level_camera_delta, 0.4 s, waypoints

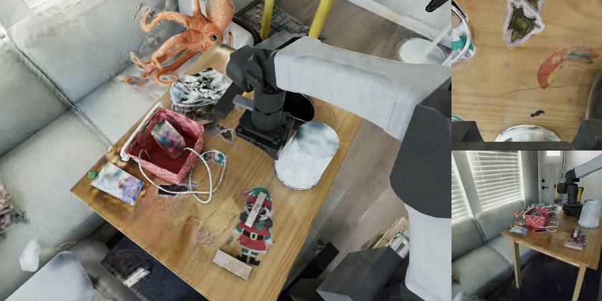R 130 508 259, 6 100 -7, 50 3 87, 39. Camera 545, 1 89 45, 100 -1 0

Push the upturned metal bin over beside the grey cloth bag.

R530491491504490501499
